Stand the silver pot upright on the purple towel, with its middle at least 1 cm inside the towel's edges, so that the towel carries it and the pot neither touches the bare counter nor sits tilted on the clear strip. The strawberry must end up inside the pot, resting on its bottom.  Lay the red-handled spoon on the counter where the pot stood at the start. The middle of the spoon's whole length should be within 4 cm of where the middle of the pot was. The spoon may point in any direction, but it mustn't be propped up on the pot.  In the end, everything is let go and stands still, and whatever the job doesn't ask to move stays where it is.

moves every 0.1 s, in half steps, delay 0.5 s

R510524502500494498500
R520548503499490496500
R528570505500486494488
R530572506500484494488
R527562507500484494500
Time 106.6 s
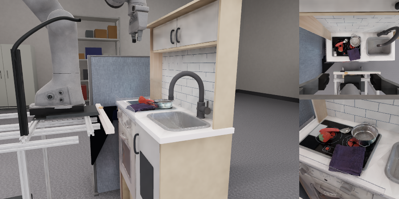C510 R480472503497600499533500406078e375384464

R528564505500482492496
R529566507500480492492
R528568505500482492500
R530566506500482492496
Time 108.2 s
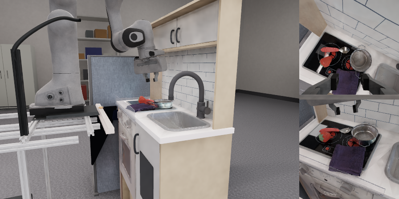C510 R499522507516599502573489432036e430383483

R506520501
R506518501
R504516501
R504516501
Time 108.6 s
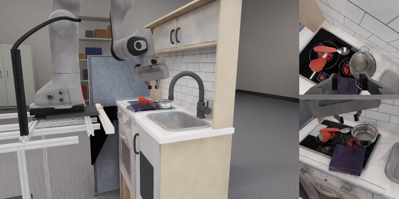C510 R501530508518598502576487437037e440387487

R504516501
R504512501500498498500
R502506500
hold
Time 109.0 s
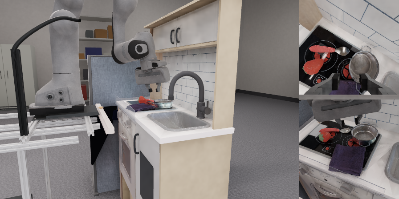C510 R502534508518598502576487437037e445390490

hold
hold
hold
hold
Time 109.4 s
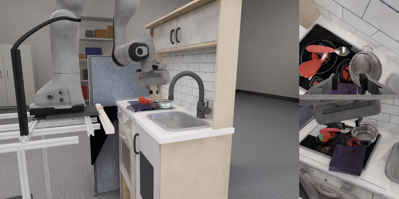C510 R502537508519598503577487437037e447392492

R504520501
R508536500
R512542501
R510532501
R506512501
R504510501
R506514501
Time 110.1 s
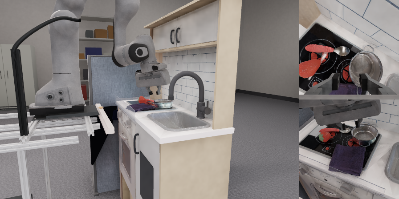C510 R502539508519598502577487437037e448393493

R506518501
R506516501
R504512501
R504514501
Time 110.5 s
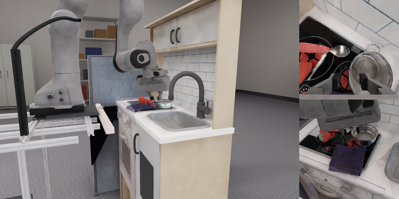C510 R504544508519598503577487437037e454398496

R504512501
R504506501500502500463
R504500501500502500463
R502500500500500500478
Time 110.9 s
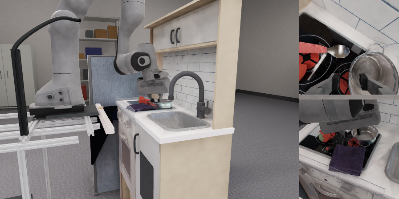C510 R504547508519598502577487437037e456401498

R502498500500500500495
R502498500500500500495
R500498500500500500495
R500500500
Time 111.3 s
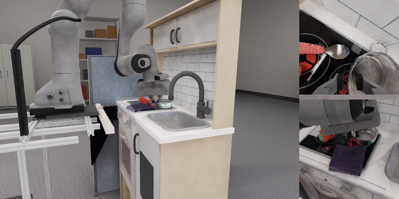C510 R505549508519598502577487437014e458403499

hold
hold
hold
R494478500
R488456499
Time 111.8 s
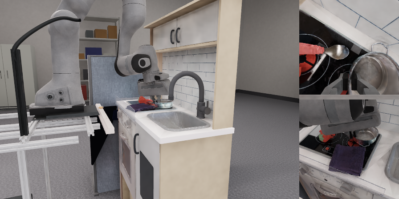C510 R505549508519598502577487437005e457402498

R469444494500516500495
R453452490500530500495
R442478491500536500495
R443492496500538500496
R451502490498536500496
R459502492499530498496
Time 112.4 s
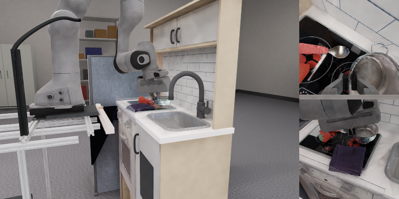C510 R504544508519598502575487435005e453399497

R468502496500522498496
R474502495500516498496
R481502493500512500496
R484500498500508500496
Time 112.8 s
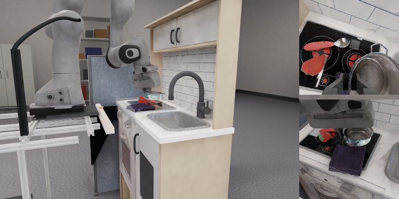C510 R492539505518598497556488418004e444392499

R485500500500506500496
R486500498500506498496
R486500498500508498496
R486502498500508498496
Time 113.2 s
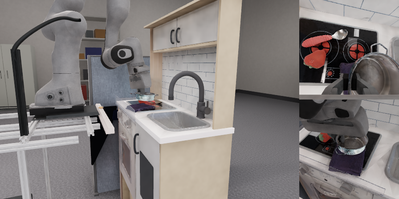C510 R486540504518598494542487410004e440392503

R492502500
R496500501
hold
hold
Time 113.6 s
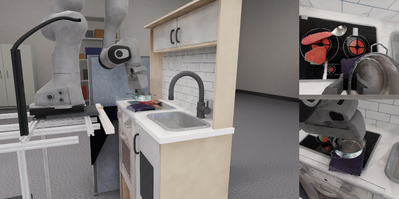C510 R482540503517598493537487408004e439392504

hold
R502510500
R502518500
R502522500
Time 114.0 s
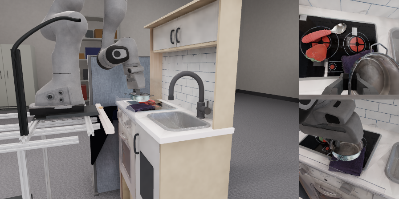C510 R480541503517598493535487407004e439392505

R502518500
R502514500
R501514502
R501516502
R501514502
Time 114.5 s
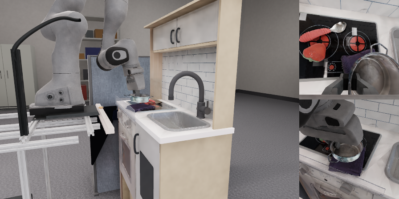C510 R480543503518598493535487407004e440394507

R502508500500500500524
R502502500500500500524
R502500500500500500521
hold
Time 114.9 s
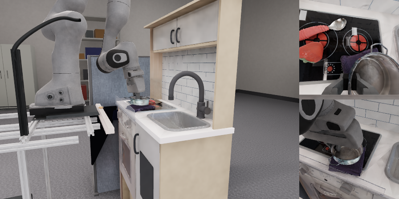C510 R480545503518598493535487407004e443397509

hold
hold
hold
hold
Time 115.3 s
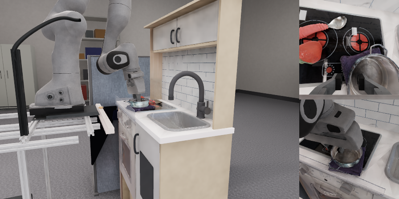C510 R481547503518598493535487407029e445398510

hold
hold
hold
hold
R495478503
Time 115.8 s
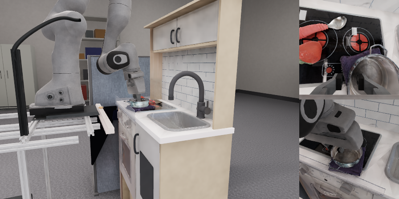C510 R481547503518598493535487407026e445398510

R493456504
R493434527504500509514
R498432547506500516514
R514460559508502518532
R518490552505502514524
R516512541503502511514
R513508536504500509500
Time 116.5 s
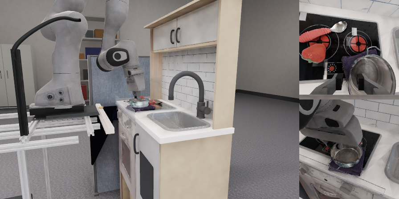C510 R480541505517598493535487407029e440394506

R506500524502500507500
R506500516
R504502516501500502500
R505502520
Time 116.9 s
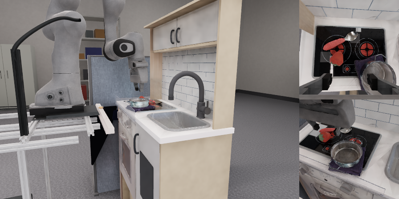C510 R482534514507600497535495407067e432386496

R506502516
R505502514501500502500
R504504516
R506504516
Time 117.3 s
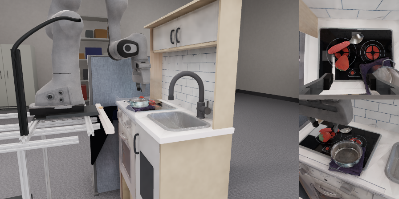C510 R484535520503600498535497406063e435387496

R506502510501500502500
R500502506
hold
hold
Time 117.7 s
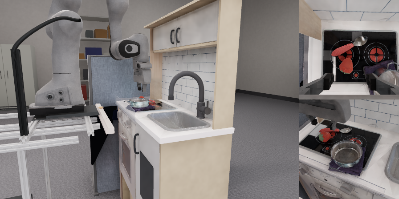C510 R485535523501600499535499406063e436388497

hold
hold
R498520500500500500496
R497536497
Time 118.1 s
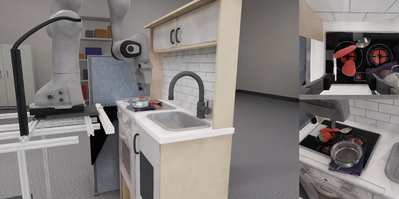C510 R486535526500600500535500406063e437388497

R496542499
R500532500502500499506
R501512502
R500510500
R500512500
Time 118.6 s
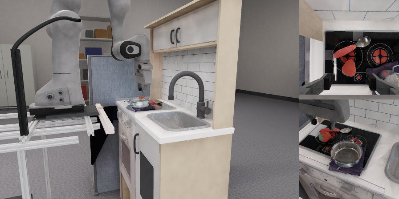C510 R485537525500600500535500406058e438389498

R500516502
R502518500
R501516502
R501514502
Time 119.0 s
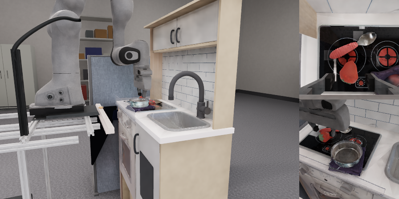C510 R485543525500600500535500406058e444393501

R502510500
R502504500500500500460
R502500500500500500460
R501500502500500500460
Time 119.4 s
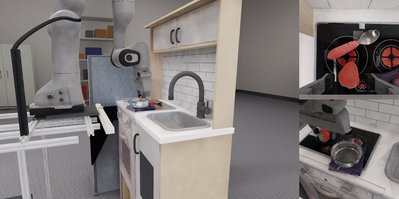C510 R484546525500600500535500406058e446395502

R500500500500500500464
R500500500500500500464
R500500500500500500464
hold
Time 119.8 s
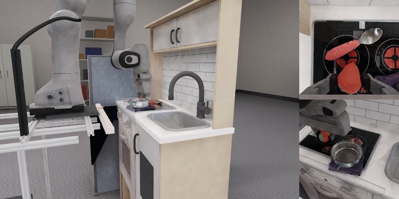C510 R485548525500600500535500406041e448397503

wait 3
R500476500
R500452500
R499416496500510500490
R497400489498520501490
R495430462498522501490
R496466437500522500490
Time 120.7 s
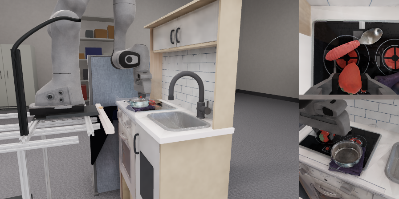C510 R485548525500600500535500406037e448397503

R497494425500520498490
R499494432500518498490
R497492437500518500490
R498498429500520500490
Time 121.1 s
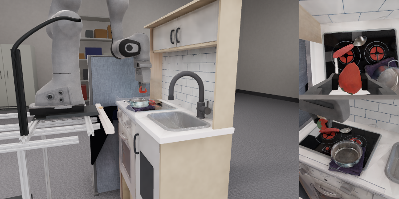C510 R485532524500600500526500403037e435387495

R498510429500518500490
R498516435500518500490
R496520443500516500490
R500530467500510498490
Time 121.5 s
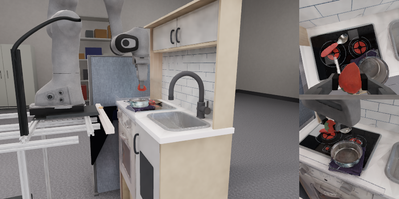C510 R485529510500600500511500401037e430383488

R499536489
R500538502500502500490
R502530499
R505516497500502500490
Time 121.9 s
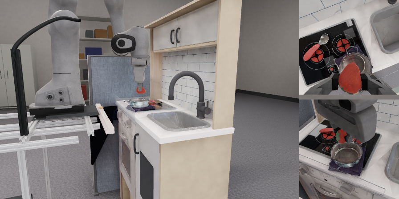C510 R484531496499600500497500400037e432383485

R500514498
R500514500
R500516500
R502514499
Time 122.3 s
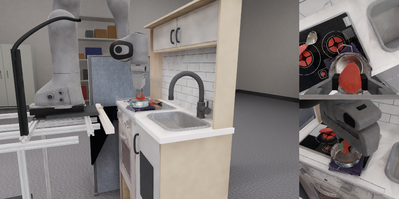C510 R484538493500600500493500400037e440387487

R502514500
R502510500
R500506498500500498514
R502500499500500498512
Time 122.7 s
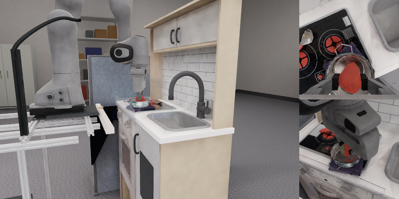C510 R484541493499600500493500400037e445390487

R500498498500500500512
hold
hold
hold
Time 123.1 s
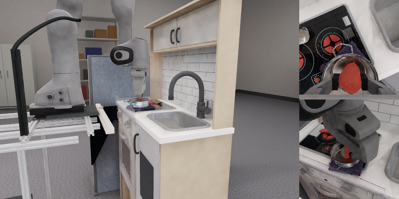C510 R484544493499600500493500400037e448392487

hold
hold
hold
hold
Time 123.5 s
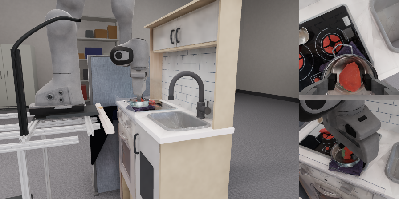C510 R484544492499600500493500400049e448392487

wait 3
R500474502
R501450504500502498500
R508432533501516496500
R514440557503528495500
R520472573502530492500
R522494566502532492500
R517506537501522496500
R519506546501520494500
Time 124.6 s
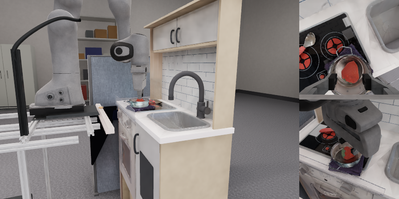C510 R485537493501600501490501401048e441388488

R521504555502528492500
R516506552501520494500
R513514545501518496500
R520512534501520494500
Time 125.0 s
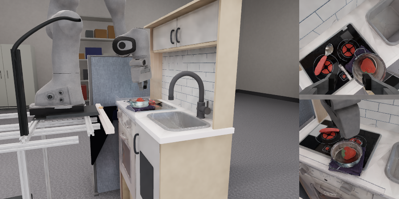C510 R488531506505600502470504405048e432384491

R519514546501518494500
R509512535501512496500
R511510521500508498500
R513510516500508498500
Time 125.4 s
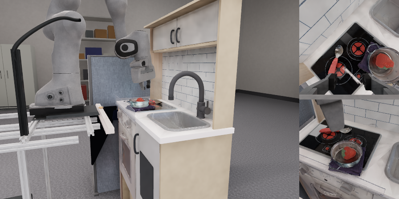C510 R491532517510599502454507411048e433387498

R509514521500506498500
R506514518
R505508514500504500500
R507506512
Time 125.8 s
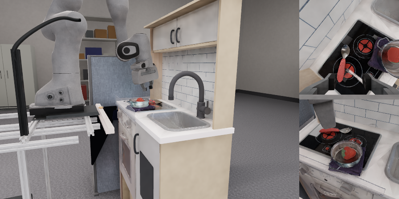C510 R494533524513599503445509417048e435390504

R507508514500504498500
R507510512
R504510507499504498500
R503506505
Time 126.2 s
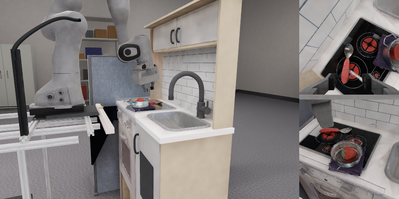C510 R495535528514599502443510419048e436391506

R501502502
hold
R503502497
hold
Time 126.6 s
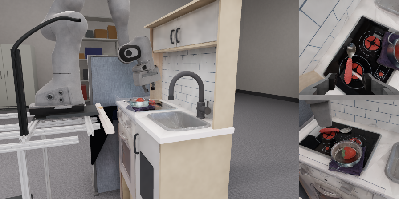C510 R496536530515599502441511420048e436393509

hold
R504522499
R506540500
R506536500
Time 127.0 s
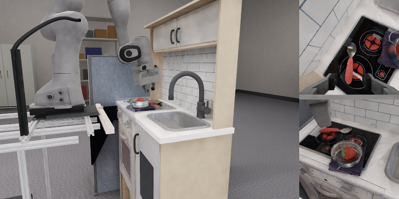C510 R496536531515599502440511421048e437393510

R506528501
R503520505
R504528501
R506526500
R505514503
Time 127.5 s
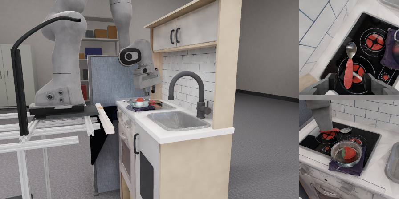C510 R497541530515599501440510421048e440396511

R503510503
R502512499
R502516500
R504516501
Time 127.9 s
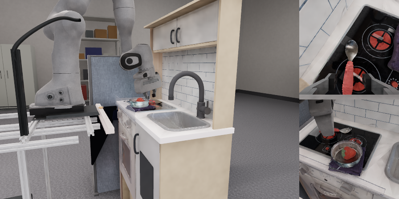C510 R498547530515599501440510421048e446400512

R503512503
R502506500500500500460
R500500500500500500460
R501500502502500500467
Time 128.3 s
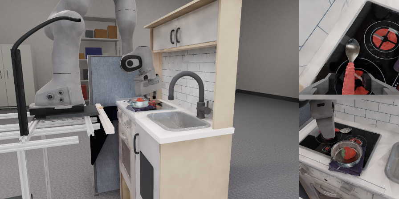C510 R498549531515599501440510421048e448403513

R500500500500500500481
R500500500500500500481
R500500500500500500481
hold
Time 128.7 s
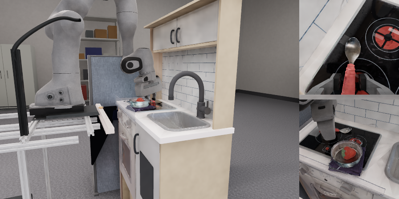C510 R498551531515599501440510421033e450404514

hold
hold
hold
hold
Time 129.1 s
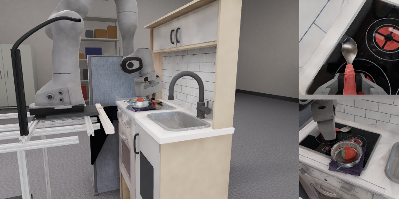C510 R498551531515599502440510421019e450404513

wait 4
R499478498
R495456497
R503446474500490500490
R512454452500480500490
R521474441500482500490
R527488445500482500490
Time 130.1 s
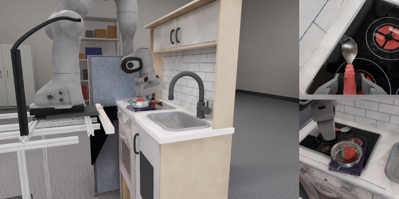C510 R498551531514599502439510421019e450403512

R525496453500476500490
R527500445500476500490
R531502436500478500490
R529502443502478500490
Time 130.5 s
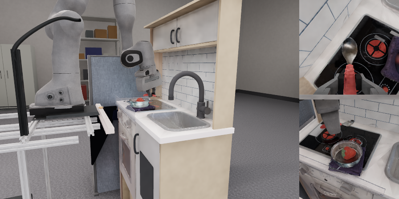C510 R499542526515599503445511417019e445397507

R527502449502478500490
R518502470500488500490
R513516483500492502490
R509526496500492500490
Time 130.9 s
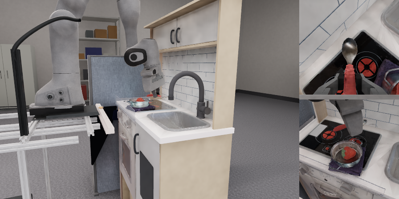C510 R506541512514599505461510409019e451396495

R517530484500494500490
R516522479
R508512494500496500490
R503510503
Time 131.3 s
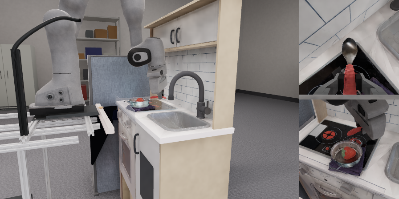C510 R510541502513599507471511405019e454396486

R504514499
R504516499
R506516501
R504514501
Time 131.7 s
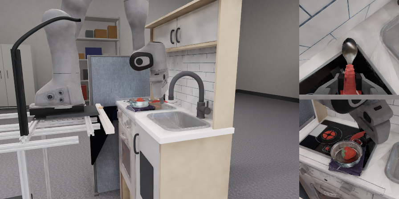C510 R512546500512599507475510404019e460400484

R504510501
R502506500
hold
hold
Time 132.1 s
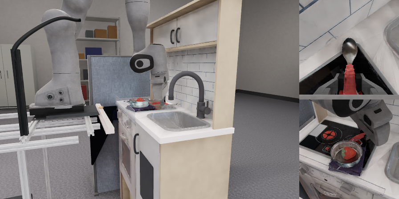C510 R513549501512599507476510403019e462402484

hold
R502500500500500500518
R502500500500500500518
R500500500500500500518
